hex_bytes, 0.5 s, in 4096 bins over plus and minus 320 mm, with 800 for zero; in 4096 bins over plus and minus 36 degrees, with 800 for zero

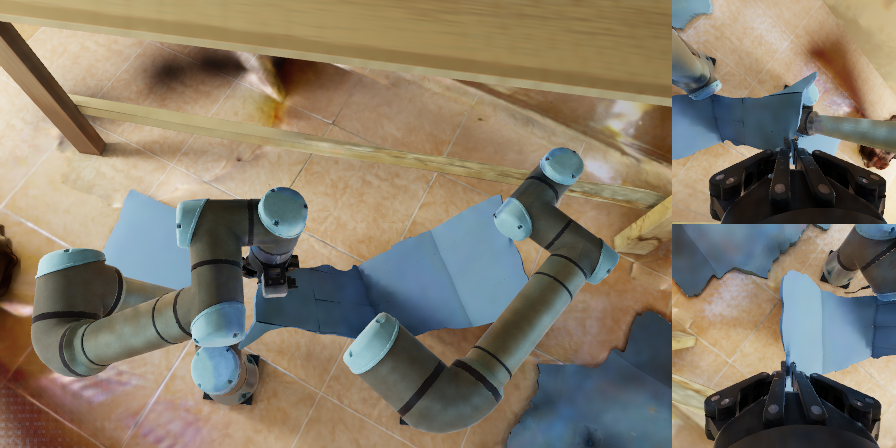R 435 1137 476, 0 100 0, -99 0 -17, 9. L -152 985 302, -24 97 -5, -96 -24 -15, 7. Camera 1471, 0 92 39, 100 0 0

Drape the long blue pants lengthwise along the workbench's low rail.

8CA4BC76B8067ECAB2FFF54376A931997777AA4FED
